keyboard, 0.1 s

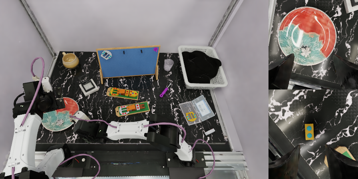R -218 833 256, -54 75 39, 57 -2 82, 48. L -389 717 357, -17 78 60, 96 1 27, 77. Camera 889, 2 84 54, 100 -2 0

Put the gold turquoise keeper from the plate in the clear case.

R> x1
